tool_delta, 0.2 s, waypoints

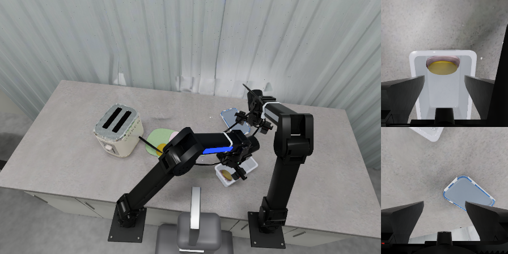R 305 849 584, 12 97 23, -88 0 47, 73. L 185 897 387, 0 100 1, -52 -1 85, 62. Camera 984, 2 82 57, 100 -2 0

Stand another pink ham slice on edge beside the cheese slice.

R500500500500500500501 L509521486500499494499
